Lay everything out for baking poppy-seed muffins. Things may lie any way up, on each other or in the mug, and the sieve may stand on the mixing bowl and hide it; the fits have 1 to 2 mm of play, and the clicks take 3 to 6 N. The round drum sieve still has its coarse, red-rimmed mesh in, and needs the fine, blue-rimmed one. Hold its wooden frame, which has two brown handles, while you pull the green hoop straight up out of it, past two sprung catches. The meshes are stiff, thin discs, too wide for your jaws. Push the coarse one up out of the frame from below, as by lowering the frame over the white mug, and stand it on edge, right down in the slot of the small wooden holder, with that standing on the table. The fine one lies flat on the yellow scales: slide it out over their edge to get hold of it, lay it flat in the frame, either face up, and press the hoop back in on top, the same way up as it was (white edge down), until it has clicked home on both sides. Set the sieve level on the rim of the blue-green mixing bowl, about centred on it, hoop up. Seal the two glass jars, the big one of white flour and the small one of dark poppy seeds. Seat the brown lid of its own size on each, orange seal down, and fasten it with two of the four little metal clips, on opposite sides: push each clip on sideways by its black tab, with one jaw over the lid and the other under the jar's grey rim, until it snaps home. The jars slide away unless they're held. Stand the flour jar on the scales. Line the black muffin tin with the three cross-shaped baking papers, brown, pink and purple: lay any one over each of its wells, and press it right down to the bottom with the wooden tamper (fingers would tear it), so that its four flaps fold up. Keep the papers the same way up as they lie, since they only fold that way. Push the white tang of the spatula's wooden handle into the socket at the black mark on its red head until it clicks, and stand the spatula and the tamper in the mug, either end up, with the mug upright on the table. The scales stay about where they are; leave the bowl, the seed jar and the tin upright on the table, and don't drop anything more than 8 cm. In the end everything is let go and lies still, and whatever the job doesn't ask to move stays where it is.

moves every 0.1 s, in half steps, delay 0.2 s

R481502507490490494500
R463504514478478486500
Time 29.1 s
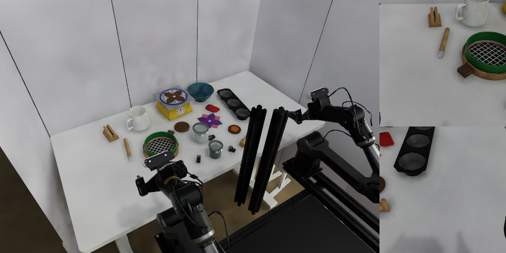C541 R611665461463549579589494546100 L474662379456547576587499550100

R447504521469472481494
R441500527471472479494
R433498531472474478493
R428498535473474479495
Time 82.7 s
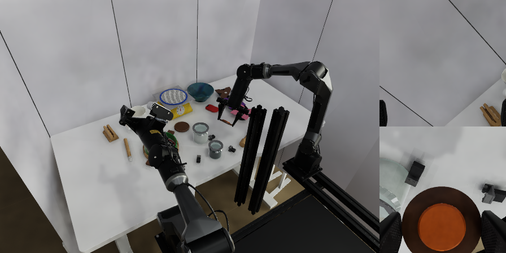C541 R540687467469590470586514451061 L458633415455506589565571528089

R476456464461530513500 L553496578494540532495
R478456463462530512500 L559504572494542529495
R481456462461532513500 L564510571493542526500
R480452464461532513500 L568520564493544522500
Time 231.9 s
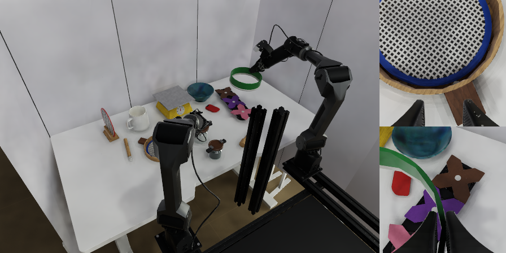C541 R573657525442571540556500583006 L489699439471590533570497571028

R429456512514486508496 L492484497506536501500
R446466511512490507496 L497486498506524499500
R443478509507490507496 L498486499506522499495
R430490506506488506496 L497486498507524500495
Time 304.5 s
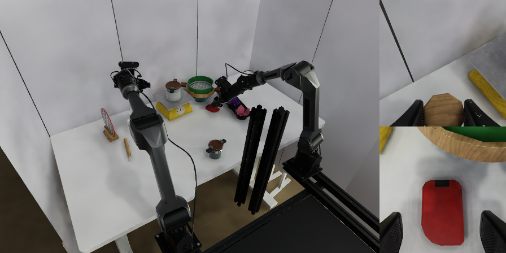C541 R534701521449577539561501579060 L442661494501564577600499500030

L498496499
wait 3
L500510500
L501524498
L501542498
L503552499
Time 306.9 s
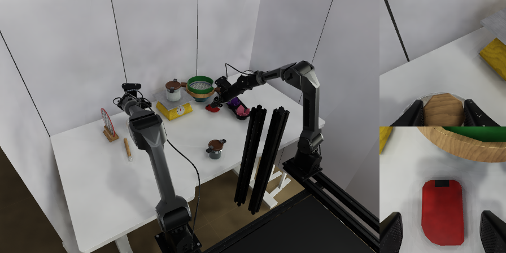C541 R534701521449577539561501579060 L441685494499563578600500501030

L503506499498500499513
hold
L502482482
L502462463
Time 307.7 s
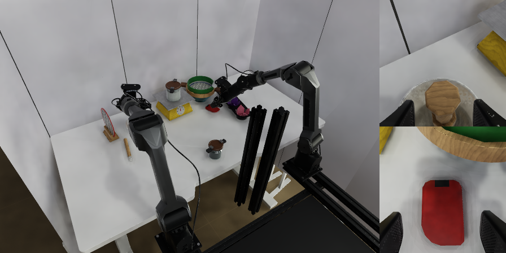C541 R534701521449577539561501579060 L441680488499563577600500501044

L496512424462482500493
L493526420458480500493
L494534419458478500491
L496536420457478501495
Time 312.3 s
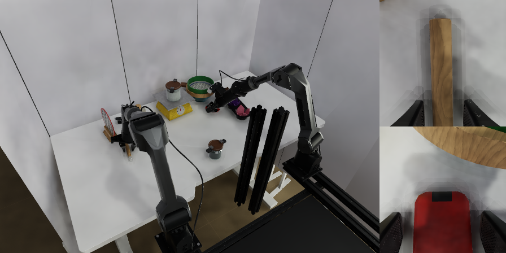C541 R529712525449577539561501579060 L433710449480597513594515532029

R500502500500500500489 L499502497498498499489
R500500500500500500489 L499500497498500499489
R500468500500498500489 L501468498498500499490
R501436498500500500489 L503436499500500500492
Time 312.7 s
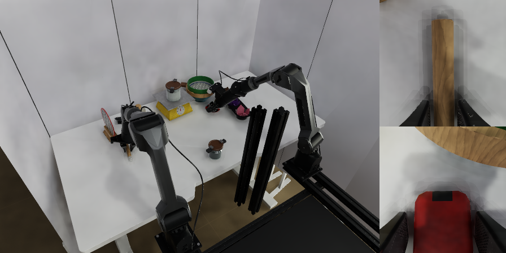C541 R529712524449577539561500579049 L433711449480597513593515533018

R524428484499504502489 L520432503510498504495
R547430470501508503494 L536434511524498508495
R563444457500508504494 L547442515531496510504
R551468464498506503494 L542458517525498509500
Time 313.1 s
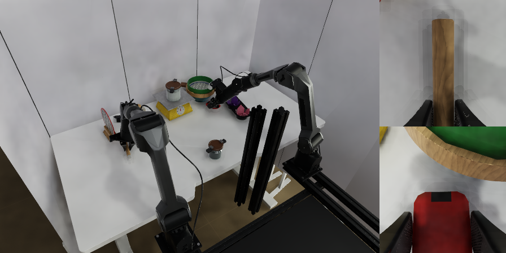C541 R531703523449576541563500578044 L435705447480597513592515535015

R544464459500508507505 L539460517528498508500
R540454452501510513500 L542458517531496507500
R539444442502512515500 L546454517536496506500
R528456456501510513500 L536458518530498505500
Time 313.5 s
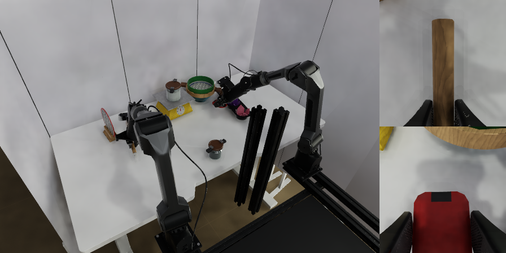C541 R539697516449575542565502576044 L441702447476594524591514540015

R521456452501510517500 L536456518531500503500
R522452443501510522500 L540456518532500501500
R524446432503510525500 L548452518535498501500
R517458450501508522500 L537458516529500502500
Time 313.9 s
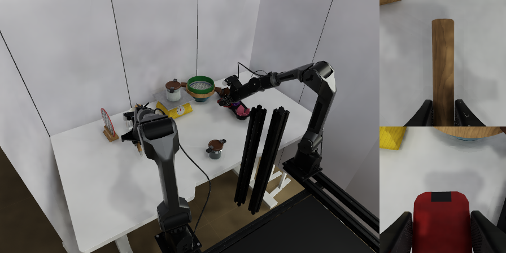C541 R542691509446571545569506572044 L446699447474590534590510543015

R513458449500508523500 L537458516532500499500
R511454441498506529500 L542456517534500498500
R511448429498506534500 L549452516538500496500
R511446426496504537500 L553450517540502492500
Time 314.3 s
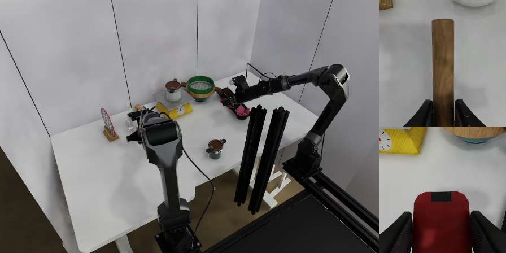C541 R544684499439564548570514570044 L452696448474585545589503546015

R511448426493502541500 L556448516541502490500
R510456435494500536500 L552450516539502491500
R508458434493496538500 L553448517539502487500
R507456429493492538500 L557446514541504483500
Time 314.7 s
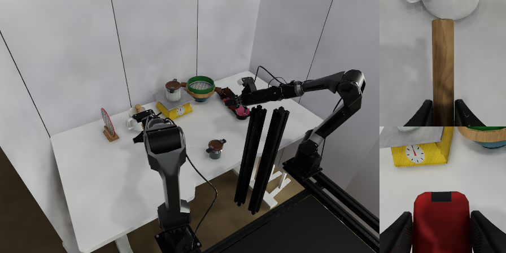C541 R545676487430552548568529567044 L459692448477577559588491546015

R505462439492492532500 L550450515536506485500
R504462437489490533500 L554450515538506481500
R505462428487488536500 L560446514540506478500
R505470442489490529500 L549452512534506483500
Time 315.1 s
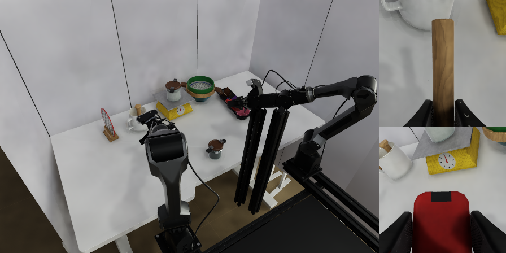C541 R546670477420540544559545567044 L467688449483568572587476544015

R507470440486488529500 L552448511534506479500
R507468432484486533500 L557446510536508473500
R506476445486488527500 L549450509530510479500
R506474445484486525500 L553448510529512476500
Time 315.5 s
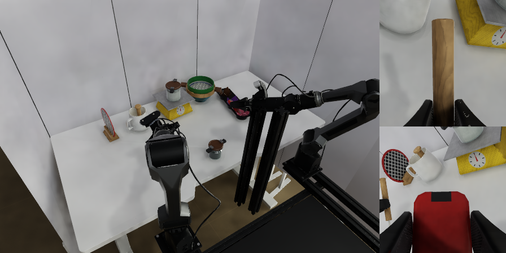C541 R546665466411528536546559566044 L474684449490557581583460538015

R509472437478482528500 L561446508531512472500
R508472423474476531500 L568442507534514465500
R509472418471474531500 L573440508535516463500
R508476420469472528500 L571440507533516459500
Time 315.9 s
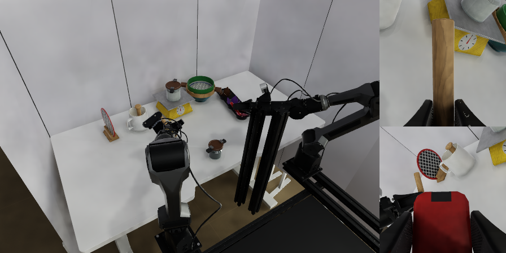C541 R546661456405518526530572562044 L481680450501547588577443529015

R508478423467472527500 L573442503530518460500
R505486423464472520500 L572442502526520458500
R504490425463470517500 L572444502524522458500
R494498435461472509500 L572446502521524459500
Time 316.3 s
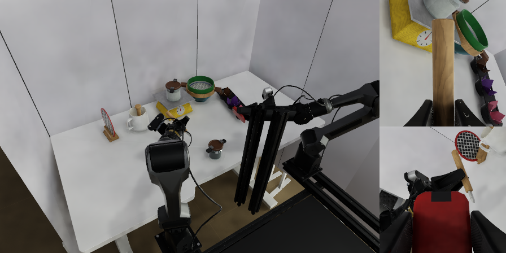C541 R547657443401506509510586550044 L491675451516532593563424516015

R485506441457474504500 L572450502519526458500
R460524466465484492500 L564456500514524462500
R445532489475494487500 L555460499514522466500
R441530503482500487500 L548464499511518474500
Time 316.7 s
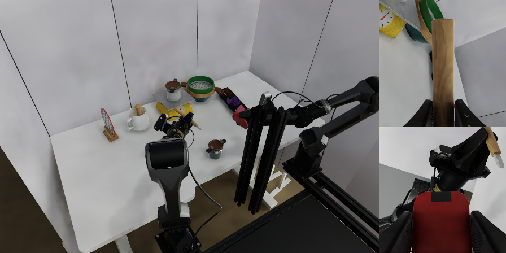C541 R545656433400501494499596530044 L500669451532518593544410503015

R455518507489502491500 L536468499510514480500
R477508507493502496500 L538466500508516479500
R491502506 L540464499509518478500
R497500505 L542460500510520476500
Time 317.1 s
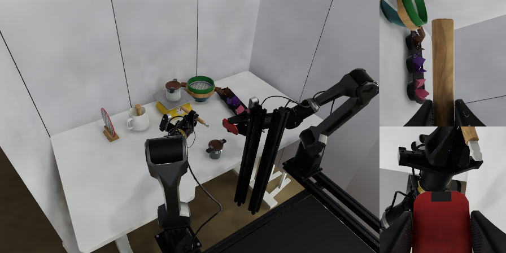C541 R537662432401509492507598520044 L506666451541510591530405498015

R498498503 L532462501511514483500
R498498503 L529462502511514486500
R498496503 L527466503510512487500
R498498503 L528466501508514486500
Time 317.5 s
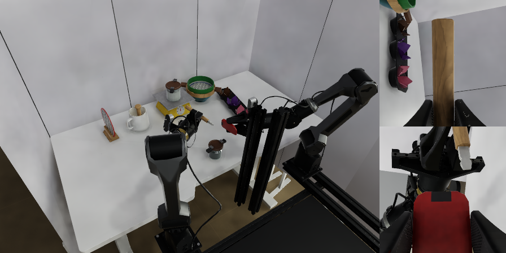C541 R536662433401509492508598518044 L510665451548505588518402496015

L528466501508514486500
L528466501508512486500
L526466500510512487500
L521468501510510492500
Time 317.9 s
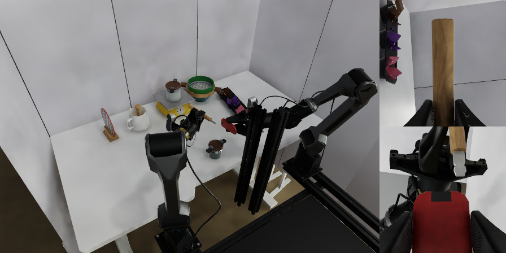C541 R536662433401509493507598518044 L513663451552501585510401495015

L513470501510506495500
L512474500510504499500
L509474501510504499500
L509476501510504499500
